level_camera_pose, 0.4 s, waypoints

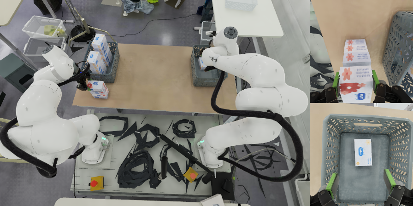R 375 895 785, 1 91 41, 99 -5 9, 81. L -429 937 556, 26 97 -2, 7 0 100, 55. Camera 1069, 0 91 42, 100 0 0
R594724446501591541599495509081 L393734389526597498507500600055

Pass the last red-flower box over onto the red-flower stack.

R597749449498593537600500505082 L393736390526596499508499600015
